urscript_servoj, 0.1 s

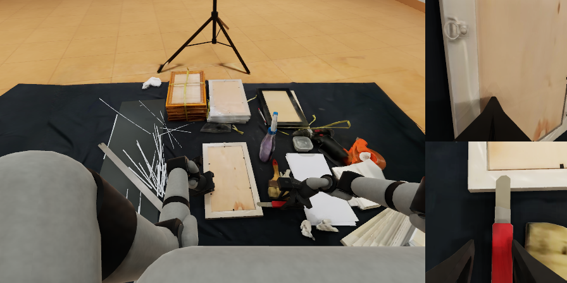R joints -29 34 -54 -45 -1 -26 -50, 443 -205 44, -3 57 -82, 100 3 -1, 36. L joints 0 -13 9 -71 -3 62 -23, 515 51 24, 26 -51 -82, 5 -84 54, 0. Torso joints 21. Base. Camera 64 60 751, 70 -1 -71, 0 -100 1
servoj([-0.5027, 0.5854, -0.9406, -0.7805, -0.0153, -0.4511, -0.8664]) # right
rq_move(152) # right
servoj([-0.0041, -0.2254, 0.1637, -1.2450, -0.0436, 1.0820, -0.3975]) # left
rq_move(255) # left
set_torso([0.021])
set_base([0.000, 0.000, 0.0000])

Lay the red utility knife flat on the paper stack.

servoj([-0.5025, 0.5427, -0.9180, -0.7336, -0.0731, -0.4324, -0.8592]) # right
rq_move(147) # right
set_base([0.000, 0.000, -0.0001])
